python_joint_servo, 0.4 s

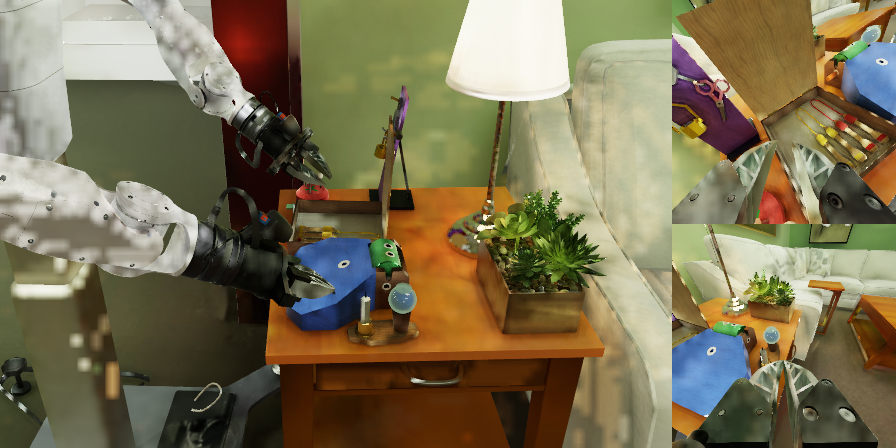R joints -65 -22 19 -102 63 -5 -17, 487 -205 140, 81 31 -50, 36 -93 -1, 7. L joints 68 -21 -16 -96 -46 -4 16, 462 274 100, 78 -26 -57, -49 -82 -29, 20. Camera 527 -976 681, -2 87 -49, 100 3 0
right.servo_j([-1.128, -0.389, 0.326, -1.779, 1.106, -0.094, -0.305])
right.gripper.move(0.007)
left.servo_j([1.180, -0.365, -0.287, -1.668, -0.801, -0.076, 0.271])
left.gripper.move(0.020)

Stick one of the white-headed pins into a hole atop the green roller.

left.servo_j([1.385, -0.215, -0.360, -1.777, -1.219, -0.273, 0.405])
left.gripper.move(0.019)
